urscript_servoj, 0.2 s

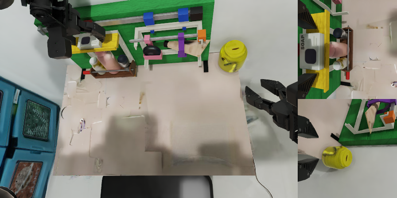R joints 9 -95 51 -106 -72 -28 0, 406 -405 159, 73 34 -60, 42 -91 0, 47. L joints -117 20 -131 -72 -6 -38 -51, 549 128 290, 25 2 -97, -2 100 1, 94. Camera 150 -205 829, 32 21 -93, 3 -98 -21
servoj([0.1507, -1.6585, 0.8980, -1.8447, -1.2583, -0.4883, 0.0063]) # right
rq_move(145) # right
servoj([-2.0419, 0.3555, -2.2932, -1.2584, -0.1091, -0.6571, -0.8956]) # left
rq_move(33) # left

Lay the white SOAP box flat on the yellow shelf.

servoj([0.1503, -1.6609, 0.8979, -1.8474, -1.2603, -0.4904, 0.0071]) # right
rq_move(142) # right
servoj([-2.0824, 0.3879, -2.2835, -1.2904, -0.0635, -0.6705, -0.9191]) # left
rq_move(32) # left
